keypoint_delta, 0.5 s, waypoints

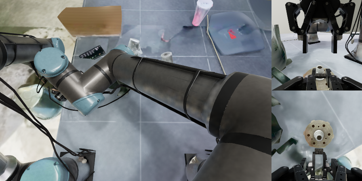R -275 613 257, -20 97 15, -60 0 -80, 57. L -290 667 264, 78 26 -58, -60 0 -80, 25. Camera 748, -1 92 39, 100 1 0

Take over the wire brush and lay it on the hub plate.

R514460503505500510491500492 L509530493514499520484499481
